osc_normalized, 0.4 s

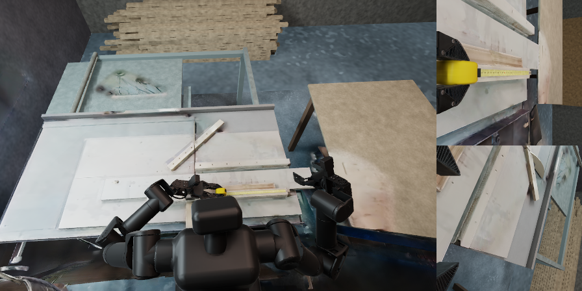R 372 -433 237, 74 32 -59, 41 -91 1, 108. L 335 -42 80, 0 -92 -40, -100 0 0, 32. Camera -137 3 1248, 55 -4 -84, -6 -100 0

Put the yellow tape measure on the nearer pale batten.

[0.000, 0.000, 0.000, 0.000, 0.000, 0.000, -1.00, -0.002, 0.056, 0.001, 0.000, 0.000, 0.000, 1.00]
